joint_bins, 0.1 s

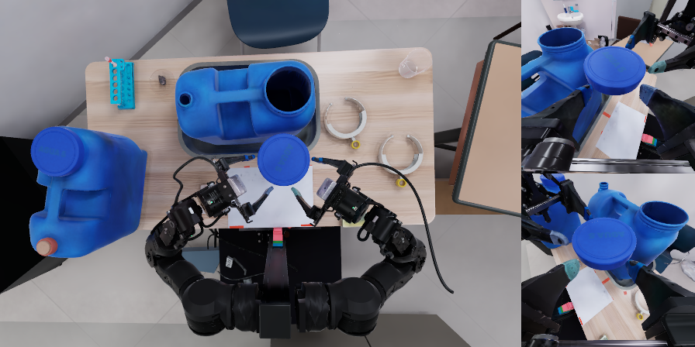R joints 29 46 -4 130 79 8 -71, 280 -63 413, 53 74 -41, 82 -57 2, 75. L joints -32 -41 10 125 -79 -12 67, 286 33 413, 45 -83 -33, -88 -48 2, 75. Camera 304 0 1214, -2 5 -100, -3 -100 -4

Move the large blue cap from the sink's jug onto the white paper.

106 128 131 131 117 138 137 200 149 132 124 130 139 117 122 201
